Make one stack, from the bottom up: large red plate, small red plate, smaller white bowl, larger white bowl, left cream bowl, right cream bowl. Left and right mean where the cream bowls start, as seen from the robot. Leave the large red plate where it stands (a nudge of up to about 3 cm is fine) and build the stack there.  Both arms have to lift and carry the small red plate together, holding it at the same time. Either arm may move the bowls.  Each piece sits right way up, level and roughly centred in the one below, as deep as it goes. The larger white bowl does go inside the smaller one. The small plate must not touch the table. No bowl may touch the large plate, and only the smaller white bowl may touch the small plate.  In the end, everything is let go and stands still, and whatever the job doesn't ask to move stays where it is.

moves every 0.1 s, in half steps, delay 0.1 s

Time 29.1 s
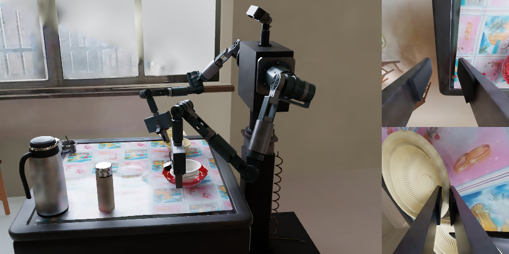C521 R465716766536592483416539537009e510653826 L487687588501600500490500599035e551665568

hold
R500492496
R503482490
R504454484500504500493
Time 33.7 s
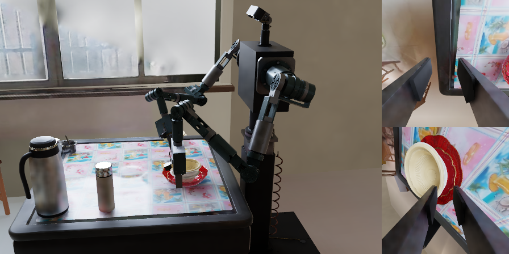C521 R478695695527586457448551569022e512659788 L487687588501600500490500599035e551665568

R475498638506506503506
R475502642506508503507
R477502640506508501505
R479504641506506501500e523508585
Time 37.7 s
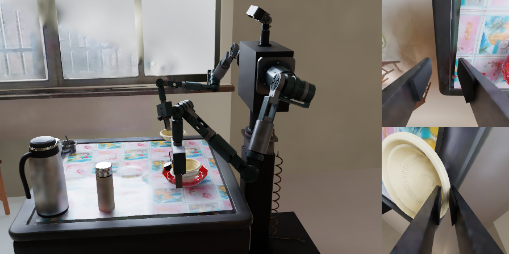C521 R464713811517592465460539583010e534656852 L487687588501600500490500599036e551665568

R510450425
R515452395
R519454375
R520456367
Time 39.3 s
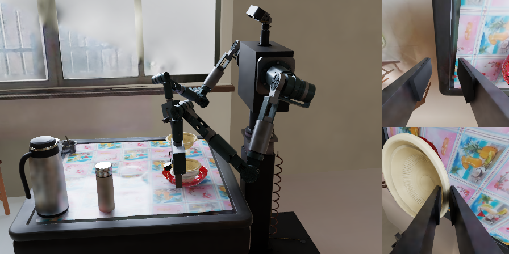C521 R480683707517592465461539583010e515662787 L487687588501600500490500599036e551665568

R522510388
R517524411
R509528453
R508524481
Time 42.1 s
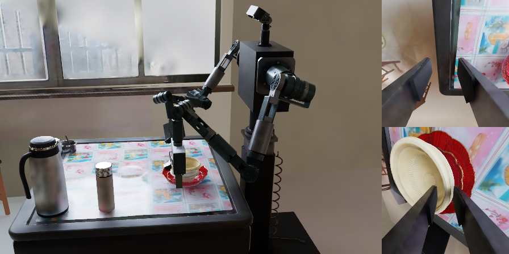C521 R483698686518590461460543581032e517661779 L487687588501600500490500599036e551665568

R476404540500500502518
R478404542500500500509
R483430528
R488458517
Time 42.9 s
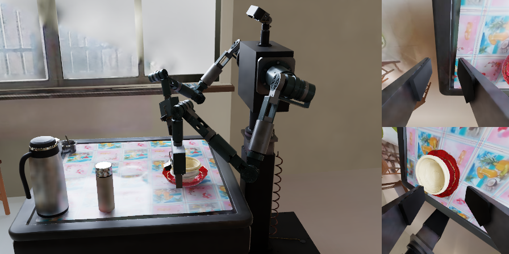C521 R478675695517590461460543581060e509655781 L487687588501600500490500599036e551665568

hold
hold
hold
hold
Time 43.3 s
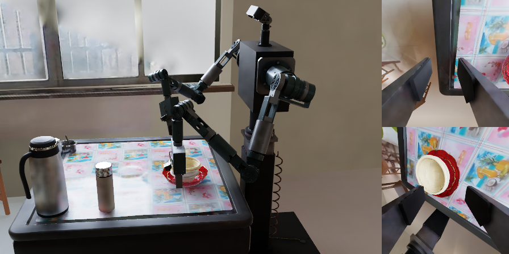C521 R478675695517590461460543581060e509655781 L487687588501600500490500599036e551665568

hold
hold
hold
hold
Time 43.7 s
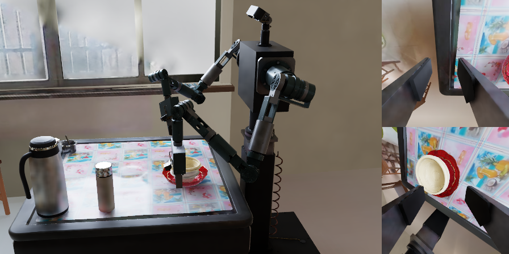C521 R478675695517590461460543581060e509655781 L487687588501600500490500599036e551665568

hold
hold
hold
hold
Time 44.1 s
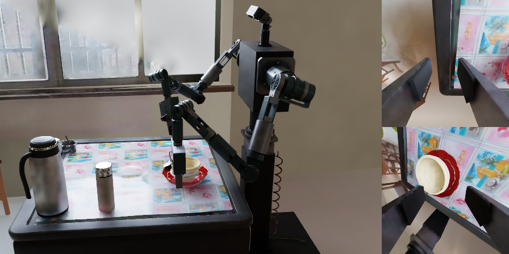C521 R478675695517590461460543581060e509655781 L487687588501600500490500599036e551665568

done
